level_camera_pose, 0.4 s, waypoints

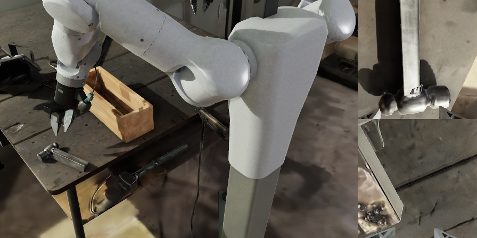R 72 519 1264, -5 98 17, -96 -1 -27, 23. L -337 678 811, -30 94 -18, -44 -31 -85, 35. Camera 1107, 0 62 79, 100 0 0
R518630566495598517404499473023 L416669453470594482456469415035

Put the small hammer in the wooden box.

L415676450470594481457469415037
